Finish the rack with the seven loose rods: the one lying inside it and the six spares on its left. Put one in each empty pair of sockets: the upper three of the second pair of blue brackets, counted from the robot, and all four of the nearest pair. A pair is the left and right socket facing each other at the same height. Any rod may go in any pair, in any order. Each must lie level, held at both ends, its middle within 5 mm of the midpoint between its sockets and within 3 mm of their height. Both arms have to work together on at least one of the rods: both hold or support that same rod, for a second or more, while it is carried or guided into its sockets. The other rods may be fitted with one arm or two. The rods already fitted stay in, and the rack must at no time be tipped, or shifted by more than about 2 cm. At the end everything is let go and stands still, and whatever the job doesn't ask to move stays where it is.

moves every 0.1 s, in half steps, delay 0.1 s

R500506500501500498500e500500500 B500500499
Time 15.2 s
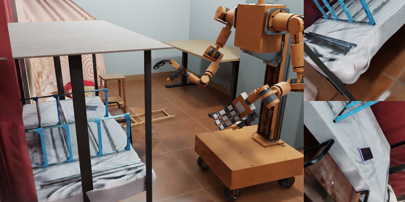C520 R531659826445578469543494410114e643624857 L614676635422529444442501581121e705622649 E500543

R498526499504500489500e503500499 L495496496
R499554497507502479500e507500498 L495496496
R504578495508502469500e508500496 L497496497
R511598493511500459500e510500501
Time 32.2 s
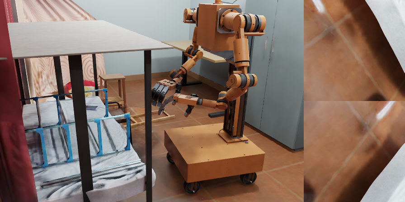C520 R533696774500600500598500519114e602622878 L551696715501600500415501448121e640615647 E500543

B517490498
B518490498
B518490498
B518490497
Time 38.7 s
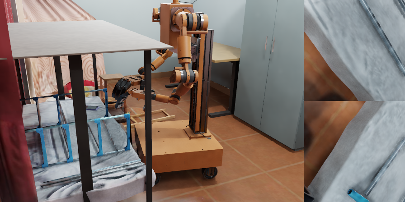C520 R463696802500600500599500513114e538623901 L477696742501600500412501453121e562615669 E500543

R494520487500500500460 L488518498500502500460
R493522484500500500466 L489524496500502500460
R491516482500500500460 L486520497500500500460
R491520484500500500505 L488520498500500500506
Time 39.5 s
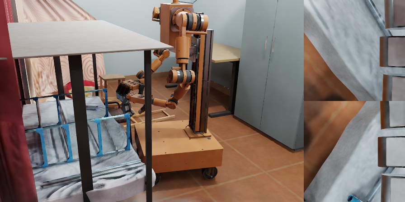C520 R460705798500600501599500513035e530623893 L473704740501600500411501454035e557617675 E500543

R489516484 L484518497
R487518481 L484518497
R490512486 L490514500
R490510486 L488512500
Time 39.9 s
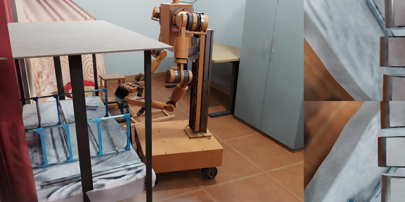C520 R457709795500600501599500512035e523623886 L470708740501600500411501454035e554618680 E500543

R487514483 L484514497
R485516483 L483516495
R485516483 L482516497
R485516481 L482516499
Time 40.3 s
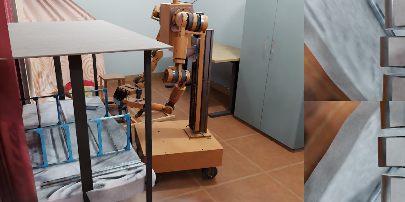C520 R455712792500600501599499512035e515621880 L467712739501600500411501454035e551619684 E500543

R487506483 L488512498
R485504483 L486510497
R485514483 L483514495500502500500
R485518483500498500500 L481516494
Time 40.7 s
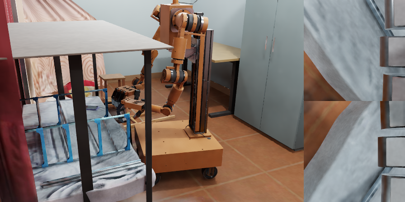C520 R451714788500600500599500512035e504619872 L464714739501600501411501454035e548621688 E500543

R483516483 L481518494
R483516483 L483518495
R488514488 L487514495
R486512487 L485512495
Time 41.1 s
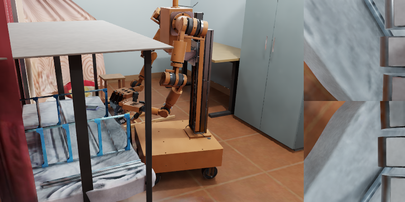C520 R448717785499600500599501513035e502623870 L460717738501600500411501455035e547625684 E500543

R485512483 L481512492
R483514483 L479514492
R481514482 L481514492
R481514482 L481514494
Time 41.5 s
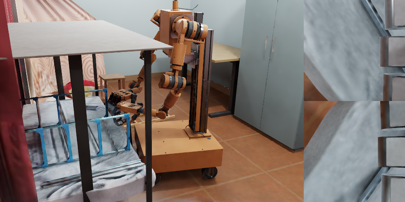C520 R444720782499600500599501513035e500627868 L456720737501600500411501455035e545629682 E500543

R485512485 L483512495
R485512485 L483512495
R483510484 L481512492
R481510482 L479512492500502500500
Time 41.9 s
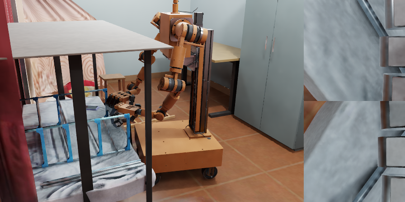C520 R441722778499600500599501513035e498631867 L452722736501600500411501455035e544633679 E500543

R479510482 L477510492
R479512482 L477510492
R481512484500498500500 L481512492
R481510484 L481512492
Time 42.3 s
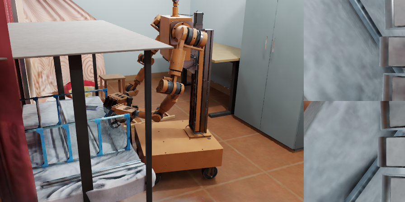C520 R436724775500600500599500513035e496634865 L448724734501600500410501456035e542637676 E500543

R479508484 L479510492
R479508482 L477508492
R479508482 L477508492
R479510484 L477510492
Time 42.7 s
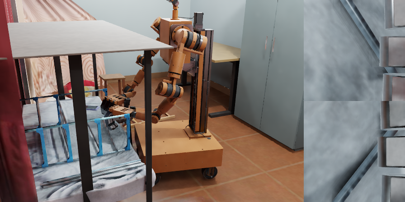C520 R432725771500600500599500513035e493638863 L443726733501600500410501456035e540641673 E500543

R481510484 L477510492
R488506490 L487506495
R486504489 L487506495
R481506484 L479506492
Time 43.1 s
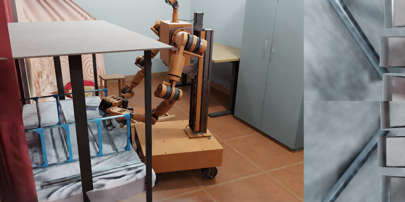C520 R428727768499600500599501514035e491641861 L439727731501600500410501456035e539644671 E500543

R477506483 L477506492
R477506483 L477506492
R479506484 L477506492
R481506484 L479508492500502500500
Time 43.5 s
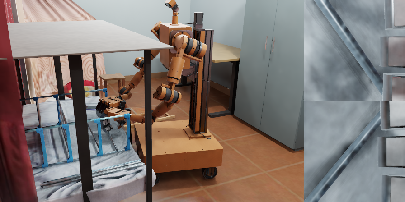C520 R424728765500600500599500514035e489643859 L435728730501600500410501456035e537648668 E500543

R480506486 L481506492
R482504488 L483504493
R484504489 L487504495
R486504489e498518502 L487504495
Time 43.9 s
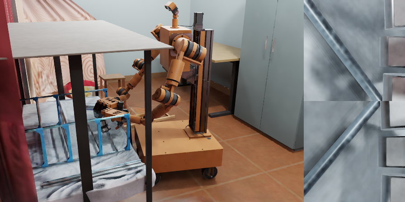C520 R420729762500600500599500513035e487646858 L431729728501600500410501456035e535651666 E500543

R488502490e500518502 L487504495
R489502494 L489504496
R489504494500498500500 L489502496
R491502492 L491504496
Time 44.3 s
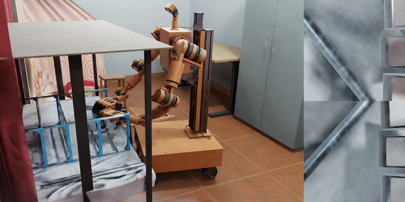C520 R417729760500600500599500514035e486648857 L428729727501600500410501456035e534653664 E500543

R491502494 L493502497
R493502495e498508500 L493502497
R493502495 L493502497
R495502495 L494500499
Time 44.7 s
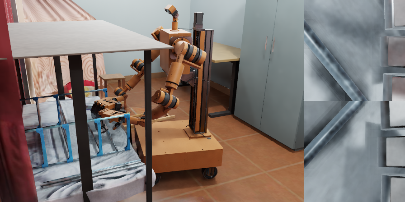C520 R416729759500600500599500515035e485649856 L426730727501600500410501456035e533654663 E500543

R495502495 L494502497
R495502495 L494500497
R494502497 L496502499
R496500497 L496502499
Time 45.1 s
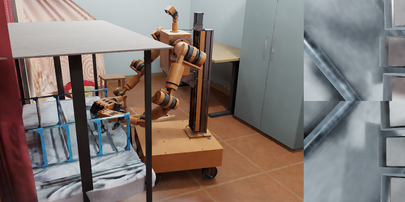C520 R414729758499600500599501515035e484650855 L425730726501600500410501456035e533655663 E500543

R496500497e503510505 L496502499
R496502497 L496502497
R496502497 L496500497
R494502497 L496500499
